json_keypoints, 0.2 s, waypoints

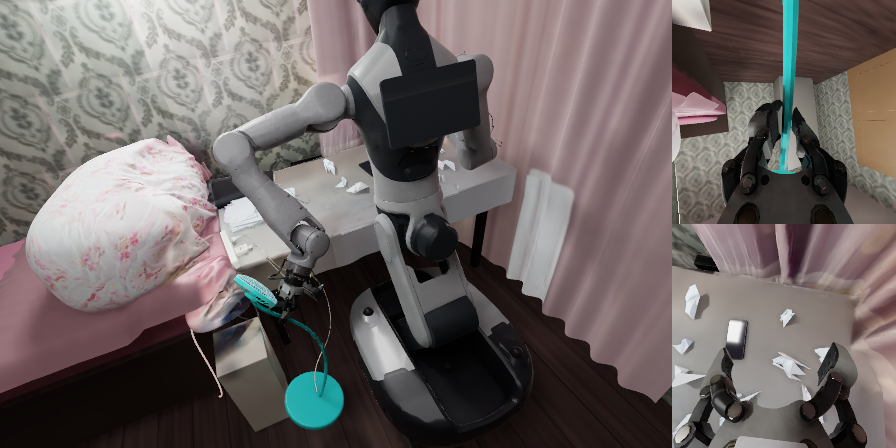R 454 -249 234, 80 10 -59, 14 -99 2, 121. L -293 558 99, -36 62 -70, -91 -41 10, 13. Camera -968 505 915, 76 -18 -62, -34 -93 -14
{"right": {"points": [357.8, -260.8, 304.8, 444.2, -179.3, 232.4, 463.2, -318.6, 234.9]}, "left": {"points": [-249.9, 483.2, 182.5, -308.1, 550.9, 100.6, -278.1, 564.5, 97.2]}}

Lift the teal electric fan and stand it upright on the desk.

{"left": {"points": [-265.6, 509.5, 250.1, -325.0, 577.9, 170.7, -307.3, 587.3, 168.1]}}
